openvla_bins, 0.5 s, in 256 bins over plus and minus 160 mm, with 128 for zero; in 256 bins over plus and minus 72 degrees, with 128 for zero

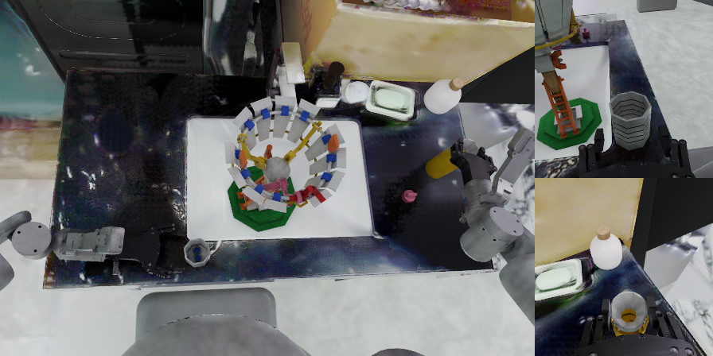R 436 -61 864, 25 -62 74, 92 39 1, 43. L -182 148 814, 92 13 38, -1 95 -30, 66. Camera 881, 15 -30 -94

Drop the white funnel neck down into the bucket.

128 132 136 128 128 128 0 128 128 128 128 128 128 242
